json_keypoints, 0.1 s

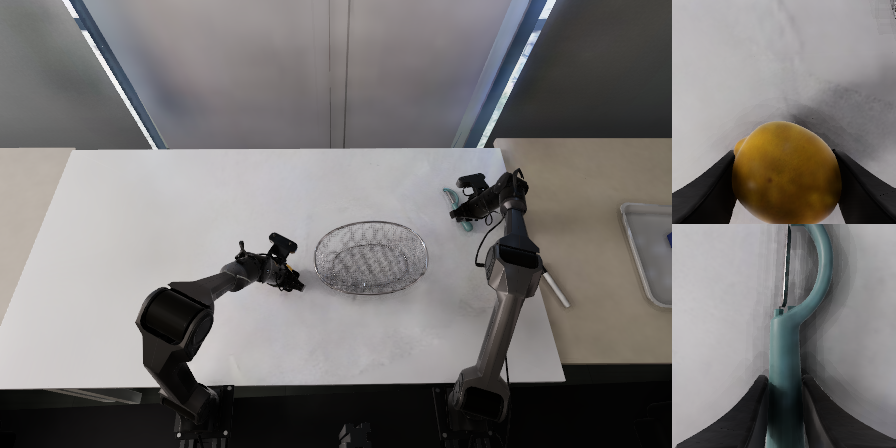R 517 -383 15, 18 24 -95, 35 -92 -17, 21. L 319 137 34, 30 -17 -94, -49 -87 0, 58. Camera -85 5 1027, 49 -1 -87, 0 -100 1
{"right": {"points": [495.6, -411.5, 129.9, 509.8, -363.6, 18.8, 524.1, -401.7, 11.9]}, "left": {"points": [283.5, 157.1, 146.3, 300.0, 102.7, 33.6, 338.8, 170.8, 33.7]}}

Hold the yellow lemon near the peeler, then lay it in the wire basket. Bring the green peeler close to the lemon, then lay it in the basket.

{"right": {"points": [497.7, -409.8, 129.5, 516.2, -373.3, 16.3, 523.0, -391.8, 13.2]}, "left": {"points": [282.7, 158.4, 143.5, 309.9, 122.3, 30.8, 328.0, 154.4, 30.9]}}
